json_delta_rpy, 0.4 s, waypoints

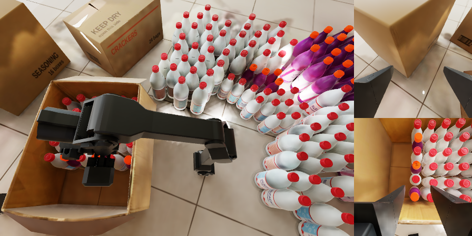R 63 -81 294, 6 40 -91, 99 -17 -1, 43. L 348 397 287, 76 0 -64, 0 -100 -1, 86. Camera -72 -260 757, 39 -8 -92, -18 -98 1

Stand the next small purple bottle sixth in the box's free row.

{"right": {"position": {"x": 0.7, "y": 4.0, "z": 21.8}, "rotation": {"roll": 4.0, "pitch": -0.6, "yaw": 0.0}, "grip": 0.51}, "left": {"position": {"x": 0.0, "y": 0.0, "z": 0.2}}}
